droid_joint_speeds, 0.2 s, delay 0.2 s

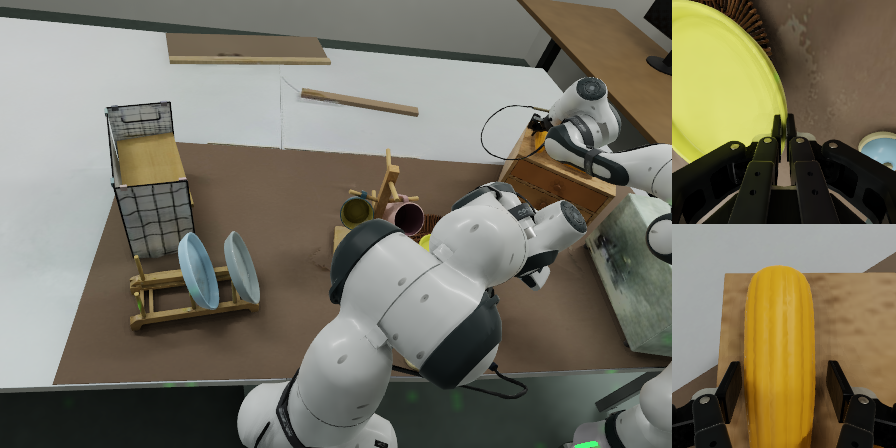R joints -6 40 8 -66 -34 132 50, 863 -438 198, 49 -32 -81, -55 -83 0, 66. L joints -22 1 -36 -123 19 121 23, 349 -20 120, 22 16 -96, -98 2 -22, 7. Camera -212 522 966, 64 -21 -74, -11 -98 18

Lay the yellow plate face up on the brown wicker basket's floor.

[0.00, 0.00, 0.00, 0.00, 0.00, 0.00, 0.00, 0.24, -0.01, 0.20, 0.07, 0.06, 0.32, 0.21, -0.39, 1.00]
